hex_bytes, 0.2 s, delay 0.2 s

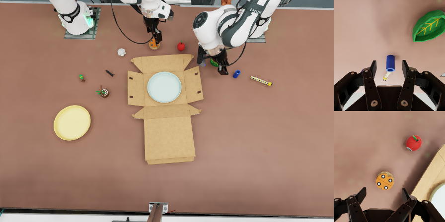R -75 839 703, 0 100 0, 51 0 -86, 89. L 315 860 523, 53 84 -10, 15 3 99, 57. Camera 927, 0 95 32, 100 0 0

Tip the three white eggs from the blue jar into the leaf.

8008008008008008000007E082A8358097BA86B5A7
